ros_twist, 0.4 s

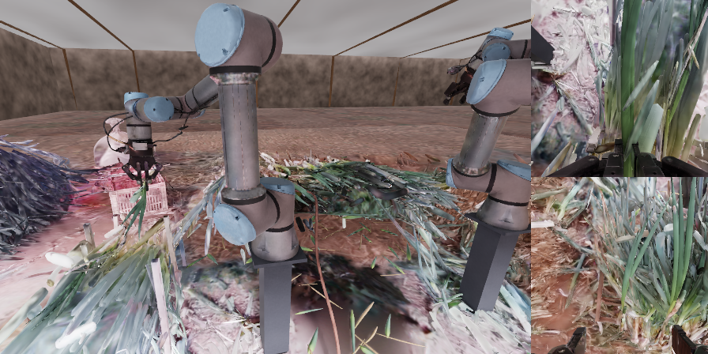R 375 -501 563, 49 0 -87, -4 100 -2, 88. L 233 874 295, -12 3 -99, -19 98 6, 11. Camera -711 627 628, 93 -19 -32, -20 -98 0

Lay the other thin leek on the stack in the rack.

right_twist: {linear: {x: 0.000, y: 0.000, z: 0.000}, angular: {x: 0.00, y: 0.00, z: 0.00}}
right_gripper: {position: 0.088}
left_twist: {linear: {x: -0.096, y: 0.086, z: -0.192}, angular: {x: -0.01, y: 0.03, z: -0.06}}
left_gripper: {position: 0.000}
